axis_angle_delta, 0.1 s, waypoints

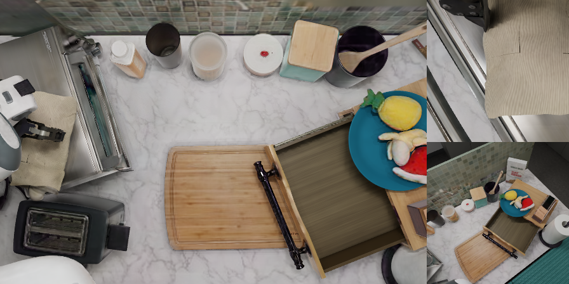R 565 426 253, -1 -1 -100, 26 97 -1, 87. Camera 503 34 1070, 5 1 -100, 0 -100 -1

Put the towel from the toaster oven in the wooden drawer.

position: -0.5 -0.2 -1.4; rotation: 0.62 -0.65 -0.44 0.8; gripper: 4.7
